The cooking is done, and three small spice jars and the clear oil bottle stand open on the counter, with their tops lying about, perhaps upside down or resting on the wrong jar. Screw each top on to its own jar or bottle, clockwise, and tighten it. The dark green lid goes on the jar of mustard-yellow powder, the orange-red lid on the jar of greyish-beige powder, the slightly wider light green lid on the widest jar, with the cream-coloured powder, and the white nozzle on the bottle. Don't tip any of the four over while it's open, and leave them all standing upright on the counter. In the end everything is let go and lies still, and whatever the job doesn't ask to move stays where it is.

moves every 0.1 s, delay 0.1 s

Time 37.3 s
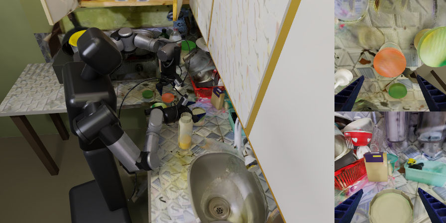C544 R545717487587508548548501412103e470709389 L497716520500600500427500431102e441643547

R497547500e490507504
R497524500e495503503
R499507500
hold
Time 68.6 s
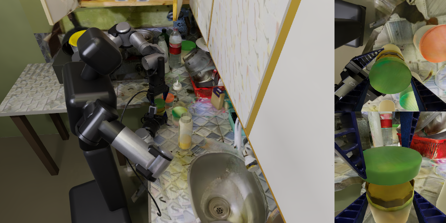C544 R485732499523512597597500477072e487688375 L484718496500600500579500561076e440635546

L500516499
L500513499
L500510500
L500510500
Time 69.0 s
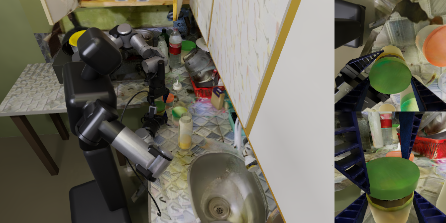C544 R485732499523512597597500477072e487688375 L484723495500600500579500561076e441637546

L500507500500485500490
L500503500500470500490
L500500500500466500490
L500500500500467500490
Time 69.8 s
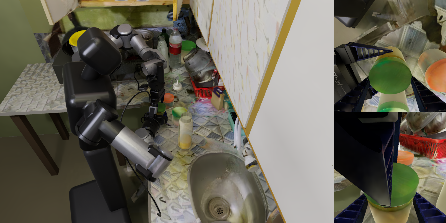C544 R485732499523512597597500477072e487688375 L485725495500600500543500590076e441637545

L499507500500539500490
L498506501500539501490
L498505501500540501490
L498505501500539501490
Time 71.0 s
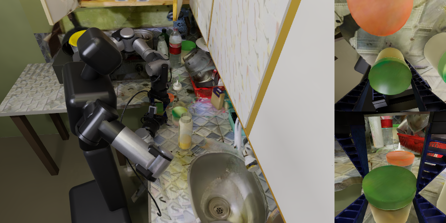C544 R485732499523512597597500477073e487688375 L484727495500600500580500440076e443643544

L501500500500539500490
L501501500500539500490
L501501500500539500490
L501500500500539500490
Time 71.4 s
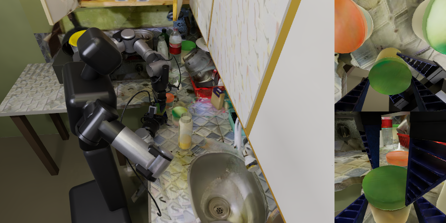C544 R485732499523512597597500477073e487688375 L484727495500600500533500405076e445644543

L501500500500539500490
L501500500500539500490
L501500500500539500490
L500501499500540500490
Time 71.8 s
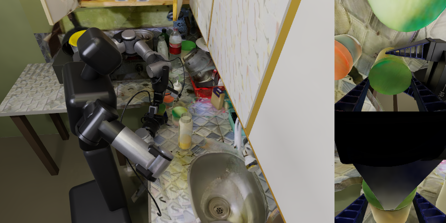C544 R485732499523512597597500477073e487688375 L485727496500600501468500405076e446645542

L500501498499540500490
L499500498499540500490
R500500500500500500490 L499500498500537500490
L500500499500534500490
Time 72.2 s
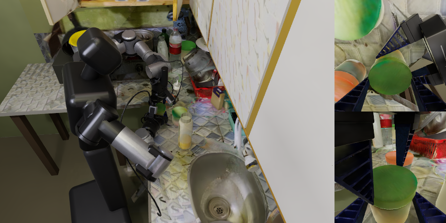C544 R485732499523512597597500477073e487688375 L485727496500600500426500433076e446645542

L500500498500520500490
L499500498500506500490
R499501500500500500532 L499501498500502500514
R499501500500500500532 L499500498500501500514
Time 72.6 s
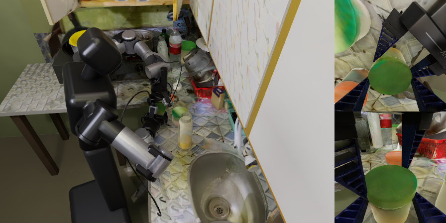C544 R485732499523512597597500477081e487688375 L485727496500600501412500452077e446645542

R500501500500500500522 L500500498500500499512
R501501499500501500505
R502501499
R502501499
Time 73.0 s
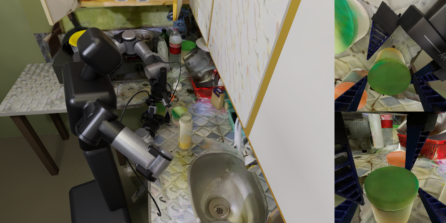C544 R485732499523512597597499477103e487688375 L484727495500600501412500452088e446645542

hold
R500498494 L501494500
R499495489 L500488500
R498494487 L500484500
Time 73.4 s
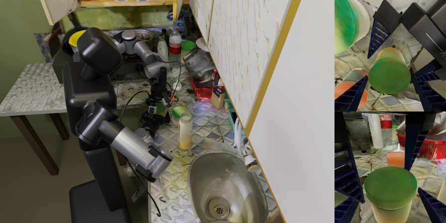C544 R485731497523512597597500477103e486687374 L485725495500600501412501452088e446644542

R497493487 L500484500
R497493487 L500485500
R497493487 L501485500
R497494487 L501485500
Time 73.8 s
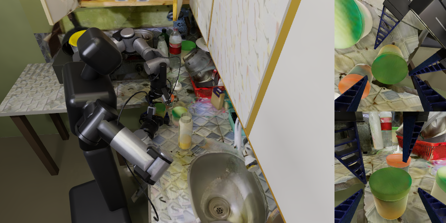C544 R484728493523511597597500477103e486685370 L484720495500600501412501452088e445642542

R497494487 L501484500
R498497491 L501489500
R499499496 L501495500499477500515
R500501498 L500499500499454500515
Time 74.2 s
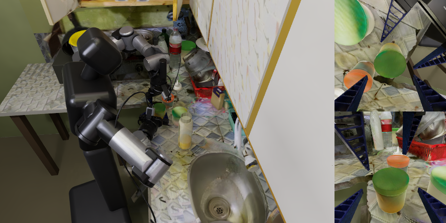C544 R482725489523511597597500477103e486682366 L484715495500600500420500440094e445639542

R501502498 L501500501500446500509
R501502498 L500500501500446501500
R501502499 L500500501500447501500
R501502499 L500500502500447500500
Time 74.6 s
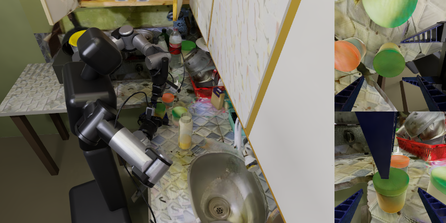C544 R482725489523511597597500477103e486682366 L485715495500600500478500402102e444638542

R501502499 L500500501500446500500
R501502499 L500501501500447501500
R501502499 L499501501500447501500
L500500501500447500500
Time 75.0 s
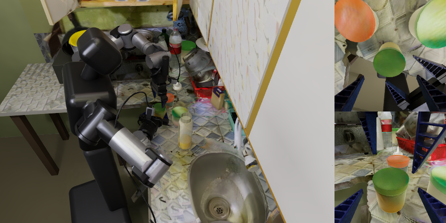C544 R482725489523511597597500477103e486682366 L485715495500600500556500417102e443636543

L499500501500447500500
L499500500500447500500
L499501501500447501500
L498501500500447501500
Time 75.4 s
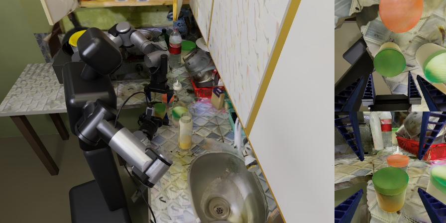C544 R483725489523512597597500476103e486682366 L485715495501600499599499483102e441634544

L498500501501470500500
L499500500501494500500
hold
hold
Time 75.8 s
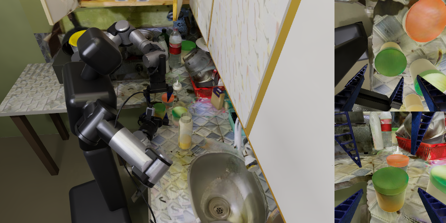C544 R483726489524512596597500476103e486682366 L485715495500600500598500519102e440632545

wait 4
L503500503499498500500e499501502
L512501510497491500500e498503504
L524503522495481499500e495507508
L534505536494473498500e494510511
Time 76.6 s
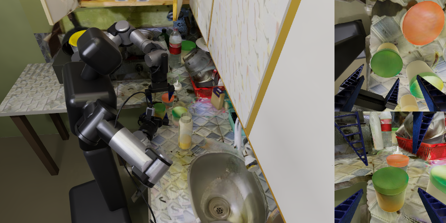C544 R483726489524512596597500476103e486682366 L488715498501600498596500527102e439633545

L539507550494467498500e492512513
L540509564494463497500e491513513
L537511578494460496500e489514515
L529512588495460496500e488514515
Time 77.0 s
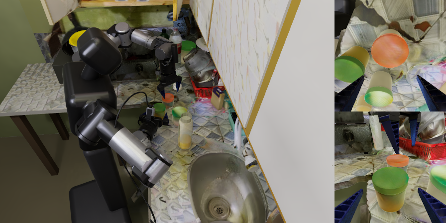C544 R483726489524512596597500476103e486682366 L506718523510599491568500573102e436638551

L519512593497461496500e488513513
L509510590498464496500e489512511
L501508580499470497500e490510509
L497506563500477498500e493508506
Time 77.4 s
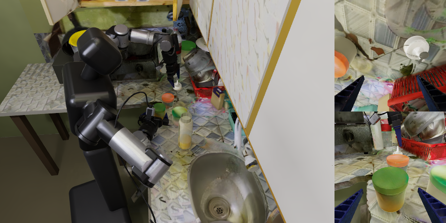C544 R483726489524512596597500476103e486682366 L511722555518598494530500595102e432642555

L496504539500486498500e495505504
L498502516500494499500e497502502
L499501503
hold
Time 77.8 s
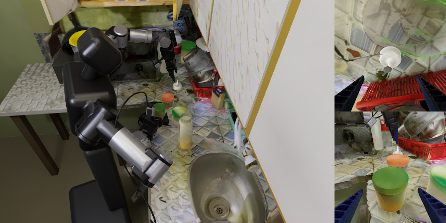C544 R483726489524512596597500476103e486682366 L510723569521598498513500599102e430644557

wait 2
L503512500e505507498
L510537500e515523491
L512558499e521536486
L507551499e516532487
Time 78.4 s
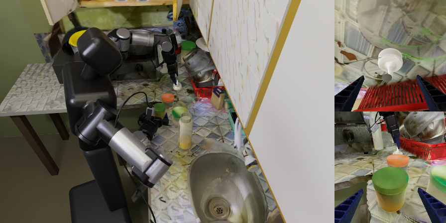C544 R483726489524512596597500476103e486682366 L514736568521598498514500599102e434650554

L502524501e507515494
L501504502
hold
hold
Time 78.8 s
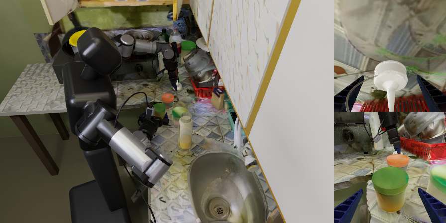C544 R483726489524512596597500476103e486682366 L514742568520598498513500599102e437656552

hold
L501499501500500500460
L501499501500500500460
L500500499500500500460
L500500499500500500460
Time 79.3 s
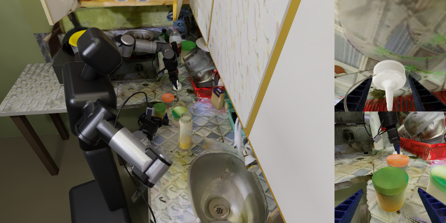C544 R483726489524512596597500476103e486682366 L514742568520598498513500599066e437656552

L500500499500500500460
L500500500500500500460
L500500500500500500460
hold
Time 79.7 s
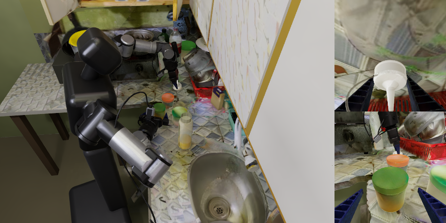C544 R483726489524512596597500476103e486682366 L514742568520598498513500599060e436655553

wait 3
L498499500e498499502
L494499498e493497506
L489497496e486494512
L483496492e481491515
L480494490e478489516
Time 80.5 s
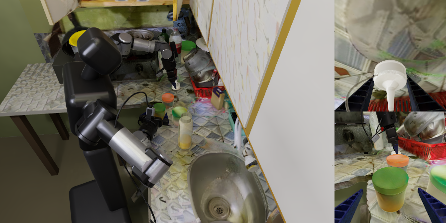C544 R483726489524512596597500476103e486682366 L511741568521598498512499599060e433654555

L478494488e477489515
L480493487e478491513
L484494488e482493510
L490496491e489495506
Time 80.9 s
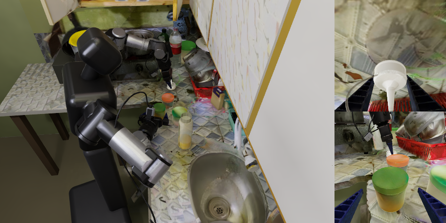C544 R483726489524512596597500476103e486682366 L502738564521598498512499599060e424649561

L495498495e495498502
L499499498
hold
hold
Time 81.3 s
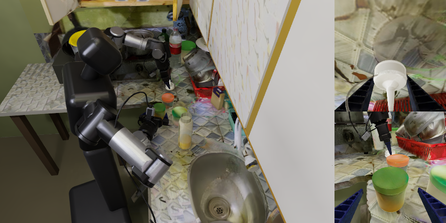C544 R483726489524512596597500476103e486682366 L501737563521598498513500599060e421648563

hold
L496502499e496500502
L486506496e488500506
L475510491e479499509
L469511486e475498510
L471509484e476497508
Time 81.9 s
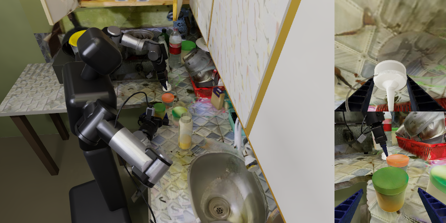C544 R483726489524512596597500476103e486682366 L494740561521598498512499599060e416648565

L480506487e484498505
L491502492e493499502
L498500497
hold
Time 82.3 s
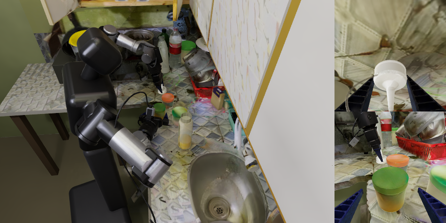C544 R483726489524512596597500476103e486682366 L488742557520598498513500599060e410647567

hold
hold
L500500500500500500525
L500500500500500500525
L500500500500500500522
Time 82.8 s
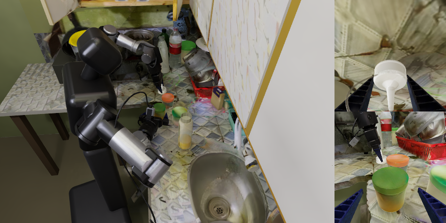C544 R483726489524512596597500476103e486682366 L488742557520598498513500599079e410647567

L500500500500500500505
hold
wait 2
L499500500500500506500
L499500500501500512500
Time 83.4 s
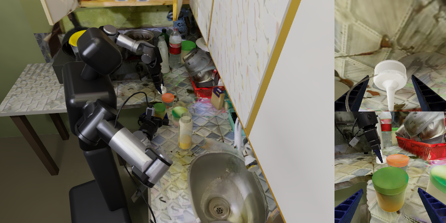C544 R483726489524512596597500476103e486682366 L487742557518598498513500599083e412648566

L502498500502500513500
L501499501502500513500
L501500502501500508500
L502499501
